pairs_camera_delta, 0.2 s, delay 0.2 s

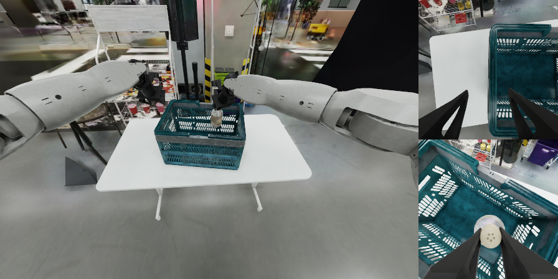R 46 -169 775, -25 23 94, 89 -32 32, 30. L -260 -183 737, 4 30 95, 100 5 -6, 68. Base. Camera 715, 0 -72 -70

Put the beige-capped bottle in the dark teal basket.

R: position x=-2 y=+36 z=+32 rotation rx=-2.5 ry=+0.5 rz=-0.9 grip=-30 | L: rotation rx=+0.1 ry=+0.0 rz=-0.1 grip=-1
